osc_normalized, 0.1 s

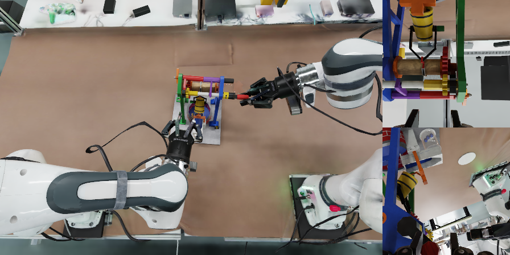R 307 -145 317, -8 88 -47, -94 9 33, 32. L 244 62 318, 96 -15 -22, 15 99 -1, 35. Camera -10 28 930, 33 2 -94, 0 -100 -3

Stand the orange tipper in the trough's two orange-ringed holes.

[0.003, -0.023, 0.012, 0.000, 0.000, 0.000, -0.41, 0.000, 0.000, 0.000, 0.000, 0.000, 0.000, 0.18]
